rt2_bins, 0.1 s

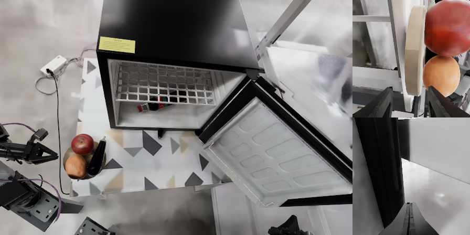R 378 -676 192, 99 -14 -4, -14 -99 -3, 0. L 150 197 16, 44 -88 -18, 9 -15 98, 34. Camera 115 -163 871, 48 4 -88, 47 -85 22

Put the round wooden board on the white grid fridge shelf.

0 128 128 128 128 128 128 255 130 123 128 128 128 128 160
